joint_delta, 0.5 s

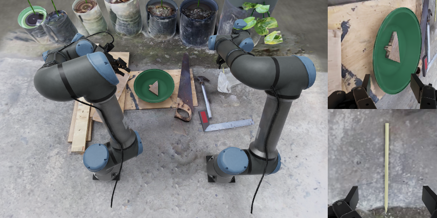R joints -87 -122 -86 -71 90 182, 636 -396 67, -17 -1 -99, 0 100 -1, 87. L joints -64 -108 -102 -92 54 46, 523 239 146, -12 -72 -68, -12 -67 73, 60. Camera -196 4 1071, 46 0 -89, 2 -100 1

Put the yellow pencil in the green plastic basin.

R495497501499499495501 L500500500500500500501
